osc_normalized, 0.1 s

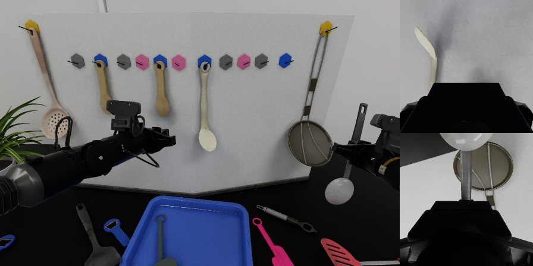R 431 -428 293, 94 -27 -21, 31 93 18, 17. L 491 72 313, 89 -41 -21, 39 91 -14, 32. Camera 1 -12 549, 90 -4 -43, -5 -100 0

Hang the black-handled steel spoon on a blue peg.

[0.050, 0.113, 0.096, -0.057, -0.097, 0.099, 1.00, -0.056, -0.007, -0.135, 0.028, 0.168, 0.006, 0.23]
